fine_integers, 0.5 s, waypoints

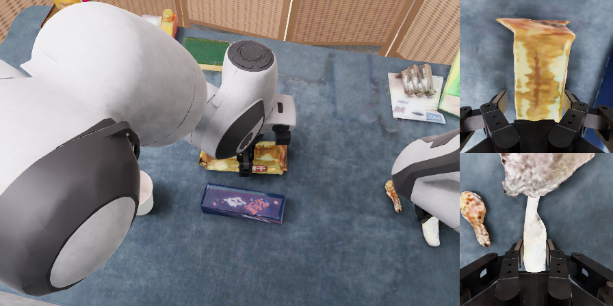R 433 -393 20, 0 0 -100, -1 -100 0, 28. L 504 2 15, 0 0 -100, -98 -20 0, 71. Camera 99 -42 823, 45 8 -89, 18 -98 0
43260,-39259,1998,-31407,218,-4,2818,50414,205,1526,-24258,19882,2,7066

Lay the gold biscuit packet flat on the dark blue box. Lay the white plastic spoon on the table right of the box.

39293,-39322,3468,-31362,220,-60,45,50422,372,6586,-24205,19864,46,7063
